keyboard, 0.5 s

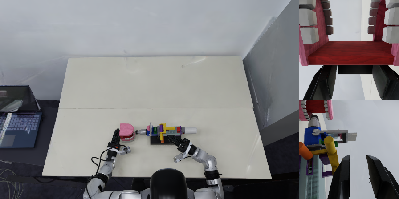R 83 962 287, -86 -14 48, 12 -99 -7, 21. L -179 1055 343, 21 0 98, -1 100 0, 44. Camera 1138, -1 89 45, 100 1 0

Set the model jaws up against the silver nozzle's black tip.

R> x1 L> d13 f2 s1 x44
